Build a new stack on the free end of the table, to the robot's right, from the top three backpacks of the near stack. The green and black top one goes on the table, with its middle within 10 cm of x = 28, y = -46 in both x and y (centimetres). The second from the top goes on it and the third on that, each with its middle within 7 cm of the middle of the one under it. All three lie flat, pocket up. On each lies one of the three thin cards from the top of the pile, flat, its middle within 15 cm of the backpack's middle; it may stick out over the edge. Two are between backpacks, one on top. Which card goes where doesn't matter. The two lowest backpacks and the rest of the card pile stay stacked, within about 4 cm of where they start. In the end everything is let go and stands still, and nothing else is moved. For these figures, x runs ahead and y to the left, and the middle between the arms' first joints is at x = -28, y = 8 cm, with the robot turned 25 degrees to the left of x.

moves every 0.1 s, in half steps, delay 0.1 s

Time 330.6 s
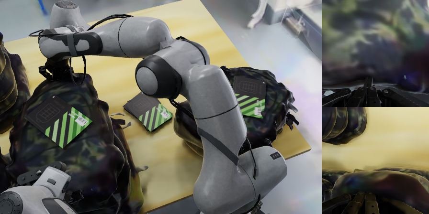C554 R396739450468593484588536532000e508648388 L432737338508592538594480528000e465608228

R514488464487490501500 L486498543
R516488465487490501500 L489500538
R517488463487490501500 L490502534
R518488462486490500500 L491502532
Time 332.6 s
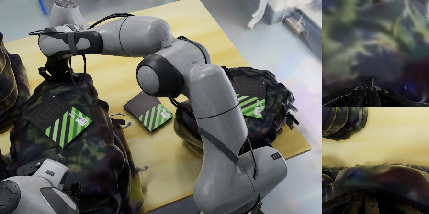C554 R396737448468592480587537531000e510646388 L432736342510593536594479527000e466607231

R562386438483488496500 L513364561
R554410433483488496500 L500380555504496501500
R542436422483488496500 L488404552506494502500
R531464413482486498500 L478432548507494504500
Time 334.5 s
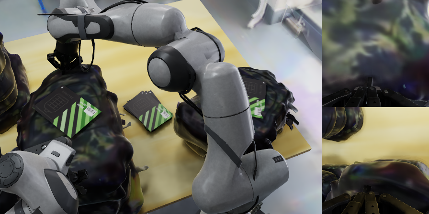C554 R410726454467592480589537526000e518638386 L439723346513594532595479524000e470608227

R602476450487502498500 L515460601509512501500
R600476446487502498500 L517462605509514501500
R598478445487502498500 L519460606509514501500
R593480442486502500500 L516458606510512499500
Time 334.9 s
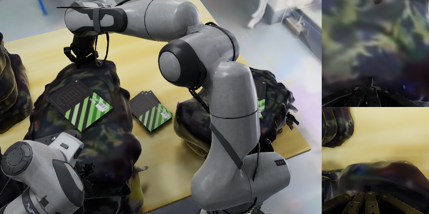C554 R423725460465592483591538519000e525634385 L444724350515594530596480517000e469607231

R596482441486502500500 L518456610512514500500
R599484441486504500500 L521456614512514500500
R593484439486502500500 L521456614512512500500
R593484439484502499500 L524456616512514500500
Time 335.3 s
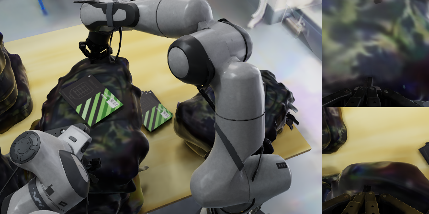C554 R436724466463592486592538513000e530630384 L448724355517594529597480510000e467607236

R593484439484504499500 L526456617512514500500
R585484436486502500500 L524454616513514499500
R586484435486502500500 L526454620513514499500
R586484435486504500500 L527454623513514499500
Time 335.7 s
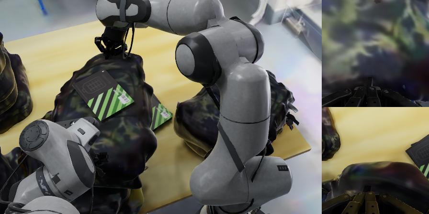C554 R449724472463592489592538506000e535627382 L453724360519594527598480503000e466607240

R580486433484502502500 L528456621513512499500
R582486434484502502500 L530456625513514499500
R582486434483502503500 L532456626513514499500
R574486431483502503500 L532456626513514499500
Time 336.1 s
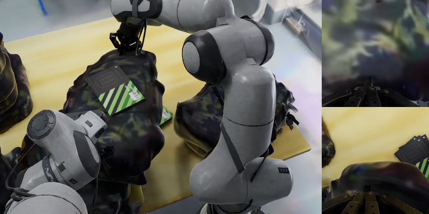C554 R463724477462592492593538499000e539625381 L458723366521594525598479496000e465607246

R574486431483502503500 L534456627513514499500
R573484433483504503500 L537458630513514499500
R565484430485502505500 L536458627513514499500
R566484429485502505500 L540458629513514499500
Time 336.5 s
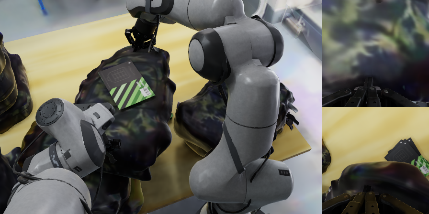C554 R478724483462592495592537490000e543624380 L463723372523595523597480487000e464608252

R567484431485502505500 L543458631511516498500
R562484428484502506500 L541458630512514496500
R562484428484504506500 L543460631512516496500
R563484426484504506500 L545460632512516496500
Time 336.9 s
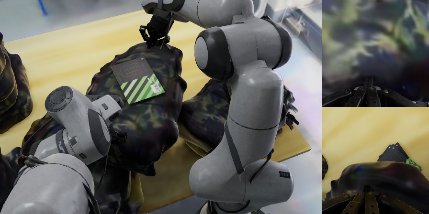C554 R490724487462593498591537484000e546623379 L467722378524595521596480481000e463608257

R555484424484504506500 L547462629512514496500
R554484421483504508500 L552462628513516494500
R555482419485504509500 L555462627513516494500
R548482416485502509500 L555462624513516494500
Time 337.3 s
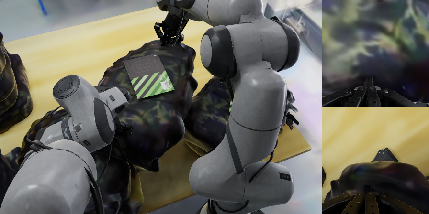C554 R504724491463593501590537476000e549622378 L471722384526595518594480473000e462610263

R549482415485502509500 L562462624513514494500
R549482415485502509500 L567462623513514494500
R543484413483502511500 L570464620513514494500
R544484412485500512500 L576464617514514493500
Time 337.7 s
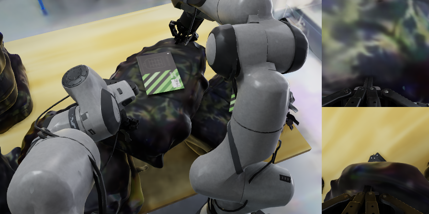C554 R520724493463593505588536468000e553622377 L477722390527595516591480465000e461612269

R543484409485500512500 L583464614514512493500
R537484407485498512500 L585464611513510492500
R538482405485498512500 L590464607513510492500
R537482404484498513500 L594464605513510492500
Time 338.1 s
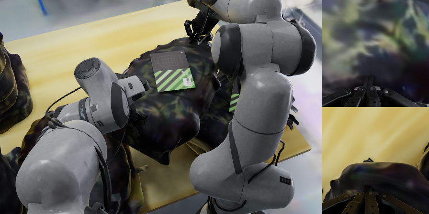C554 R533725494464593507586536464000e556621376 L484722393528595514589480459000e462614273

R530482403484498513500 L593464602513508492500
R530482400483498515500 L596464599513508492500
R530480396483498515500 L599464596511508490500
R523480396485496516500 L597464593511506490500
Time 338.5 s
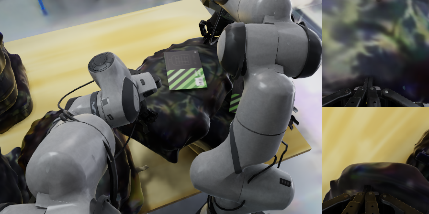C554 R548726493465593510584535458000e559621375 L492722396528595513586481453000e463615277

R524478394485496516500 L600464592511506490500
R524478394483496518500 L600466592511506490500
R518478392483496518500 L598466591511504490500
R518478392485496519500 L601466590510504488500
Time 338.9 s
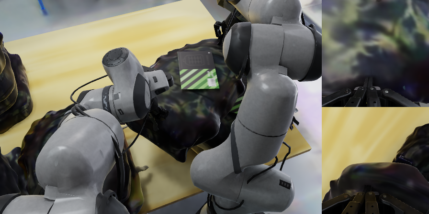C554 R564726491466593512581535453000e562620374 L501722399528595510583481447000e464617281

R517478394485498519500 L605466591510506488500
R510478397485498519500 L604466590510506488500
R510478397485498519500 L607466589510506488500
R511478400486496522500 L609466589510506488500
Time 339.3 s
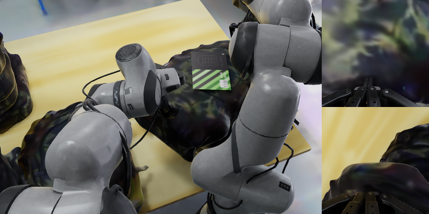C554 R577726489468594514578534449000e565620373 L509722400529595508580481443000e465619284

R504476400486496522500 L608466587510504488500
R506476403486496522500 L612466588510504488500
R505476408487496523500 L618466590512504486500
R498474412487496523500 L617466589512504486500
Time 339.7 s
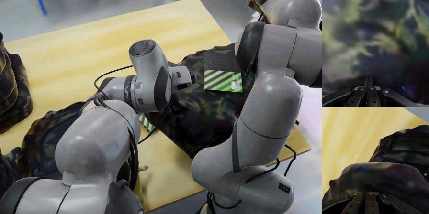C554 R593726485470594516575534443000e568620371 L517723402528596505576481437000e468622288

R499476413488498526500 L617466591512506486500
R500478416488500526500 L616466593511508483500
R493480419488498526500 L612466592511508483500
R493488426488496526500 L622472592511506483500
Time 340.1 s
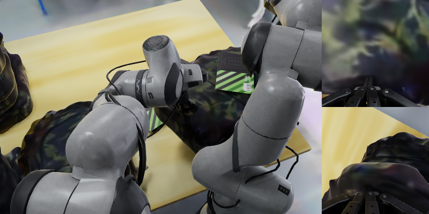C554 R605726481471594518571534438000e571621371 L524723404528596503572481433000e470625292

R495494435490494527500 L630478590511506483500
R470494444489490528500 L618476582512502482500
R465496448489488528500 L618478580512500482500
R458512458489486528500 L620494579510496481500
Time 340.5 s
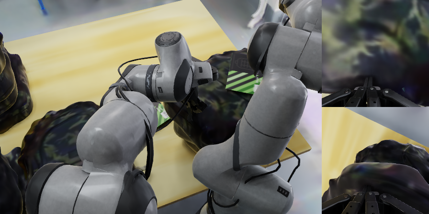C554 R617727479472594519568533435000e574622372 L531724407528596502569482430000e472630297

R458524465489486528500 L622504580510494481500
R457532467490484527500 L622512580510494481500
R452530468491484528500e508518520 L618510580512492482500
R438526464491484528500 L601508576512492482500
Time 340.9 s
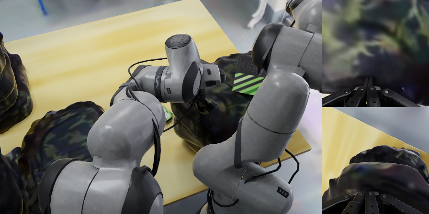C554 R625734480472594519568533435000e578627375 L539731408528596500567481429000e475635301

R424518462491484528500 L586502576515490481500
R414510460490484527500 L573492574515490481500
R410508458490486527500 L566488574515490481500
R412514456490486527500 L566484574517490482500
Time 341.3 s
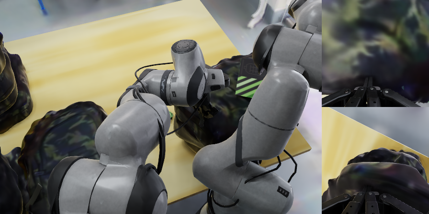C554 R625736481472594519568533435000e579629378 L540735408528596498567480429000e476637303

R410520455491486525500 L566484574518490480500
R410522455491486525500 L564480573518490480500
R411526453491486525500 L564484573518490480500
R411532453491486525500 L563488572518490480500
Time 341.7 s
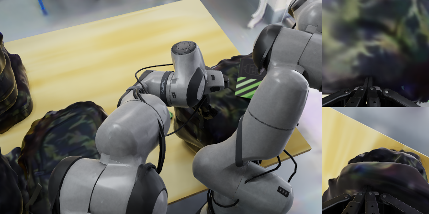C554 R625736481471594519568534435000e579629378 L540736408528596498567479429000e476638303

R409536452491486525500 L561492571518490480500
R409536452491486525500 L561492571518490480500
R409536452489486524500 L559492570518490480500
R408536451489488524500 L559492567518490480500
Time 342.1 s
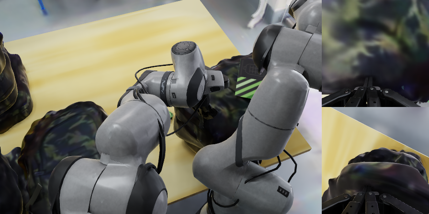C554 R625736481471594519568534436000e579629378 L540736408527596498567479429000e476637303

R408534451489488524500 L557492566518490480500
R409534450489488524500 L557492566518490480500
R409534450489488524500 L557492566518490480500
R409534450489488524500 L557492566518490480500
R409534450489488524500 L557492566518490480500
R409534450489488524500 L557492566518490480500
R409534450489488524500 L557492566518490480500
R409534450489488524500 L557492566518490480500
R409534450489488524500 L557492566518490480500
R427532466489488524500 L533488548518490480500
R446530481489488524500 L510486528518490480500
R456530490489488524500 L498484518518490480500
R477524506490488522500 L483464503514492483500
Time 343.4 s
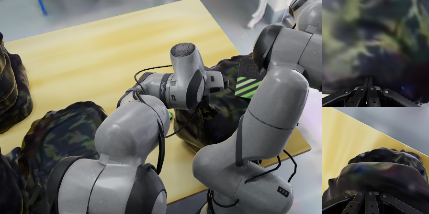C554 R625737481469594517568535436000e580631379 L540736408530596502568480429000e475636301

R497518522491490521500 L466442490510494485500
R505510525495492518500 L464438481505496489500
R515474529498494513500 L463414469501498491500
R522440529501496510500 L465400463
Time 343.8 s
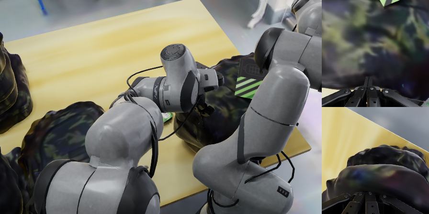C554 R625740484464592512569536437000e583636383 L537728409533594509569482430000e472630297

R519406522502498508500 L476400463496500495529
R515386514500498507500 L483404465495502497529
R508390505500498507529 L488414471493502496540
R504400498498498506529 L490422475492500495540
